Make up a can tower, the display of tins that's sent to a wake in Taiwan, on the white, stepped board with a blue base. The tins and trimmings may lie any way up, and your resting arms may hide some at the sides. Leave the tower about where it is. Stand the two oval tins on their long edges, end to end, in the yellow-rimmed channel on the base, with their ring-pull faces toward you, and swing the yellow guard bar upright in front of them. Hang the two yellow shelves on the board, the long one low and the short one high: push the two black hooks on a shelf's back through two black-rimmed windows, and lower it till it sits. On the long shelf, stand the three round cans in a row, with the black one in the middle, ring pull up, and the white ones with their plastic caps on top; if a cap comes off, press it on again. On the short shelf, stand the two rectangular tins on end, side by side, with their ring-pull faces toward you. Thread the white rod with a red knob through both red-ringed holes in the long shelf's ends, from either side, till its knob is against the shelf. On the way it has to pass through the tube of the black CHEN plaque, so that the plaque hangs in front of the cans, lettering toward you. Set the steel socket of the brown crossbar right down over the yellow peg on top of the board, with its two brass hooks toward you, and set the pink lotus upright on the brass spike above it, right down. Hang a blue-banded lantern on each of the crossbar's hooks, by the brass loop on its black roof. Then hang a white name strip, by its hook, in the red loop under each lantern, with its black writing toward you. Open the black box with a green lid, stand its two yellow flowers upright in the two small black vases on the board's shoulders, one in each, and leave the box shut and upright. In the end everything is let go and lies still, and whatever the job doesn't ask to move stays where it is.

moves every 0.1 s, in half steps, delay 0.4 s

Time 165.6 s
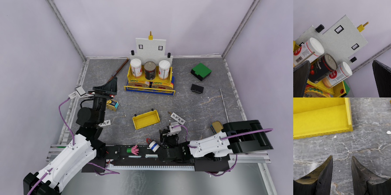C560 R514700312467532589594518528021 L450631351508469595554422470081

R510512531507496490500 L514582513472510505500
R513512530503502493500 L524594524465510509500
R518514528502506495500 L523598526465510509500
R520512518502504495500 L522594525465508509500
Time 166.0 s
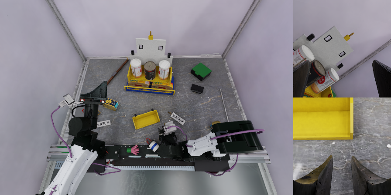C560 R513701316466528590594504534021 L443627344506459591546420461081

R519510511 L522592525465508509500
R517508506 L518588523468506508500
R520508505 L516570518473506506500
R523510504 L512550512482504505500
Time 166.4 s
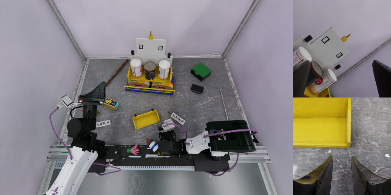C560 R513702320467527591594502534021 L443627344506459591545420461081

R521510503 L506524505490502502500
R514508502 L502506501
R506502501
L501494498
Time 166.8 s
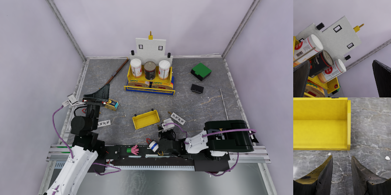C560 R513702321467526591594502534021 L445636346509470595546417469081

L499492497
L499492497
L498492499
L498492499
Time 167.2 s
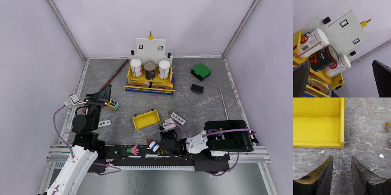C560 R515703321468527591594500533021 L445639347510474596547416472081

L498492499
L496492498
L498492499
R486494507500498504519 L498492499
R471488516501496507519 L498492499
R460488530502494510514 L498492499
R449490541504492511500 L498494499
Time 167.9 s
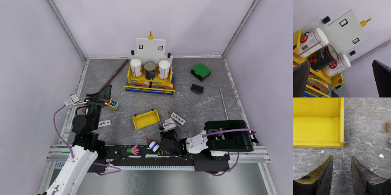C560 R515703321468527591594500533021 L446639347511474596547416472081

R446496552504492511500 L498494499
R441494559504492511500 L498496499
R442494561504492511500
R443494562504492511500
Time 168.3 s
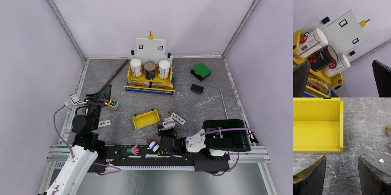C560 R514704324468526591594500533040 L446639347511473596547416472081

R461502553502494505500
R476510544501498503500
R481504527
R481504513
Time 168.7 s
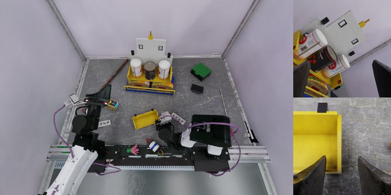C560 R511707333470526592595499532040 L446639347511473596547416471081

R482504505
R483504503
R483504503
R483504503
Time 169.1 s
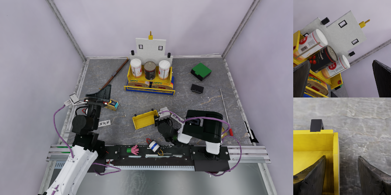C560 R510708339471526592595500530040 L445639347510473596547416471081

R484504502
R489504500
R495502498
R499502497
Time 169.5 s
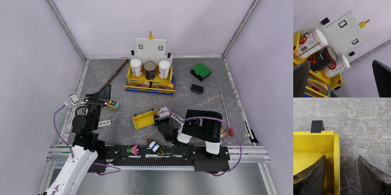C560 R510708339470525592595500531040 L445638347510473596547416471081

hold
R501502498498500499460
R501502498498500499460
R504504500499500497474
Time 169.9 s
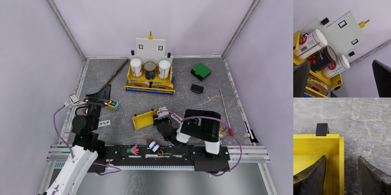C560 R508708340469525592595500532040 L445638347510473596547416471081

R507504499499502497495
R505504498499502497495
R505504498498502499495
R503488499500502504495
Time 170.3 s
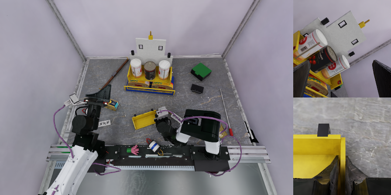C560 R507708340468525591594501533005 L445638347510473596547416471081

R500470500502502510495
R497458503503502512495
R492444503505502518495
R489440506508500521495
R483438508508502526495
R484446506509502524495
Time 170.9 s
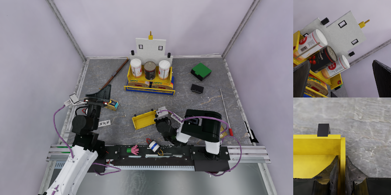C560 R508708340468526591594500533005 L445638347510473596547416471081

R488452508509502524495
R488452508509502524495
R486452507509502524495
R486452507509502524495
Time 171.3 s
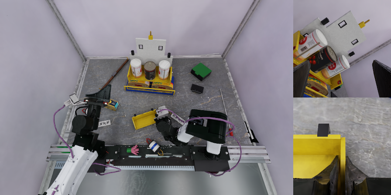C560 R507705339468526591594500534005 L445638347510473596547416471081

R486452507509502524495
R488452508509502524495
R489456506508502521495
R491466505506502516495
R496480505504502511495
R498492504
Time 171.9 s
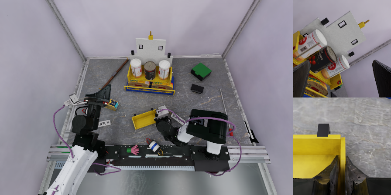C560 R507704340467525591594501534005 L445638347510473596546416471081

hold
hold
R504506500
R504506500
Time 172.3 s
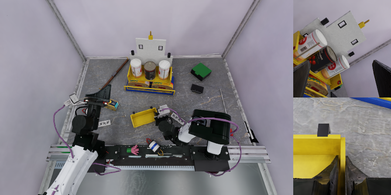C560 R505699340465520592594508534005 L445638347510473596546416471081

R504508500
R503508499
R503508499
R503506499
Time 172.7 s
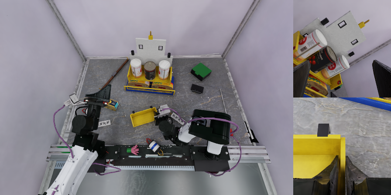C560 R505699340466519592594509533005 L445638347510473596546416471081

R501506498
R501506498
R503502512497502488495
R507500527495506478495
R506474549495512476495
R497436565499514482495
R495392575503518488495
R501372580505522489495
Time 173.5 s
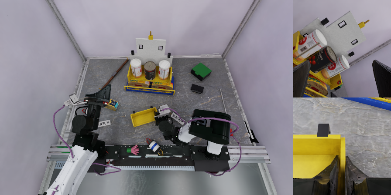C560 R506700341467521592594506532005 L445638347510473596546416471081

R511356584504524486495
R521348586504526486495
R527342587502526486495
R530338588504526486495
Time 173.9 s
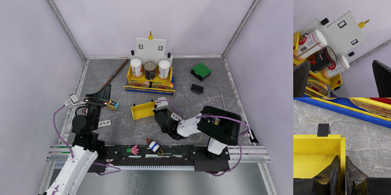C560 R507692350477523595597500523005 L445638347510473596546416471081

R534348594503526488495
R538360600503526488495
R541388604502524490495
R538418607502520490495
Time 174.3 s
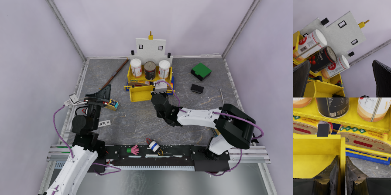C560 R508669365491520598600499510005 L445638347510473596546416471081

R527456596501514492495
R518474587503506497495
R506480569504500500495
R499478556505498504495
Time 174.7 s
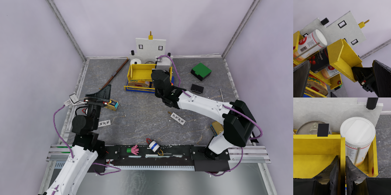C560 R513646382505515599600500495005 L445638347510473596546416471081

R492468538508494506495
R485462524507494508495
R483462512507492508495
R482462510507492508495
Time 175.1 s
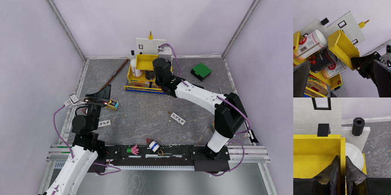C560 R519646394515515598599496486005 L445638347510473596546416471081

R485464509508492506495
R485466509508494506495
R488468508506494505495
R490474507506496505495
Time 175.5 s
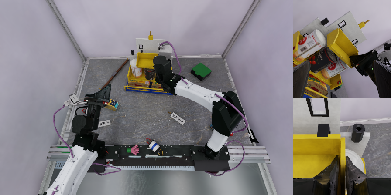C560 R520646397515515598599496486005 L445638347510473596546416471081

R496486505
hold
hold
R503504499
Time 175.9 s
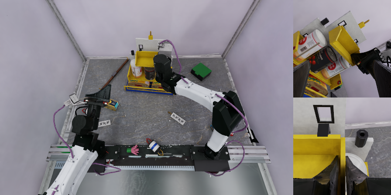C560 R518643398512513598599498488005 L445638347510473596546416471081

R503504499
R501504498
R501504498
R501504498
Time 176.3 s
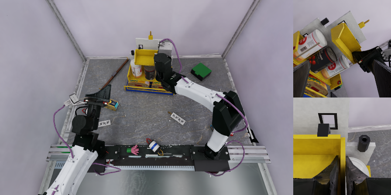C560 R517641398511512599599500489005 L445638347510473596546416471081

R501504498
R501504498
R501504498
R503506512
R506506525500502500495
R506506525
R503502519
R496492509
R491482505505498504495
R492482503505498504495
R494482504
R494484504
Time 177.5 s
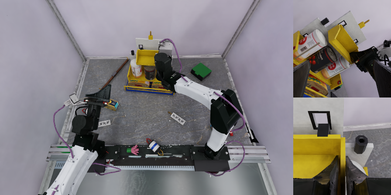C560 R519645401513514598599498487005 L445638347510473596546416471081

R495488502
R497494501
R498500499
hold
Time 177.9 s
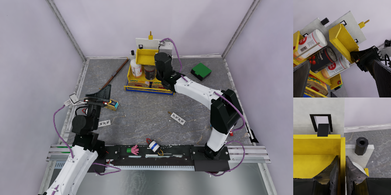C560 R519643401513513598599499487005 L445638347510473596546416471081

hold
hold
hold
hold
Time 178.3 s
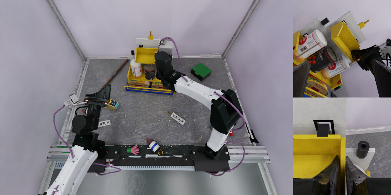C560 R518642402512512599599500488005 L445638347510473596546416471081

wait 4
R500504504
R499502508500498500495
R497506512
R499508513497498501495
R503526508488500501495
R508542501479500502495
R511540500469502501495
R515538500462502501495
R514510513471502500495
R514488524483502503495
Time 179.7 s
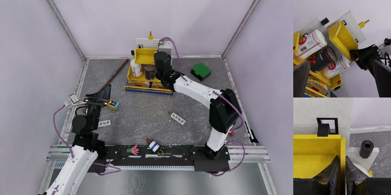C560 R517643402511513599599500489005 L445638347510473596546416471081

R514496524489504506495
R514504524493506510495
R517522521495506511495
R518536519495506511495
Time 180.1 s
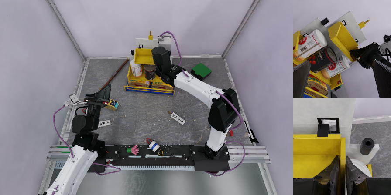C560 R517643402511525596599498490005 L445638347510473596546416471081

R517540521496506509495
R517544521495506506495
R517540521499506508495
R516538523500506509495
